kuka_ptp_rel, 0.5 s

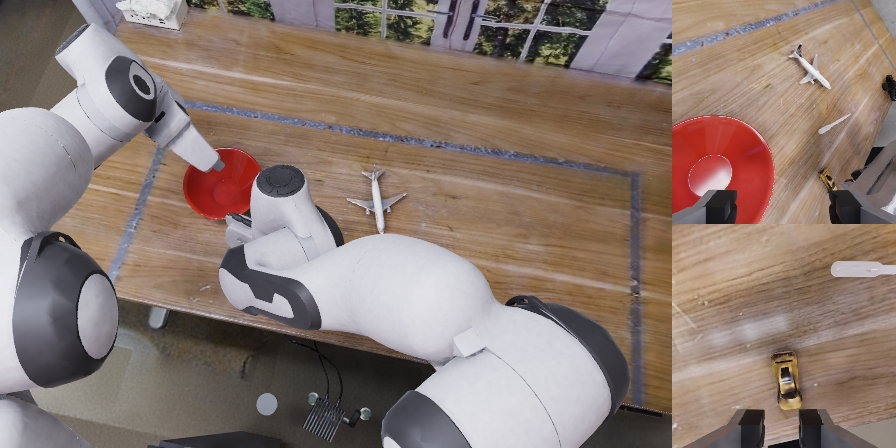R joints 26 32 19 -115 2 140 102, 402 168 82, -22 7 -97, -28 -96 -1, 19. L joints 20 21 -5 -112 -31 113 116, 557 314 197, -11 -55 -83, -60 -63 49, 51. Camera 166 11 1022, 35 7 -94, 19 -98 0

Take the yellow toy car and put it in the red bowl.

R: PTP_REL {A1 6.56, A2 1.23, A3 -5.58, A4 -3.07, A5 -10.15, A6 9.22, A7 5.53}
R: GRIP(52.8)
L: GRIP(53.5)
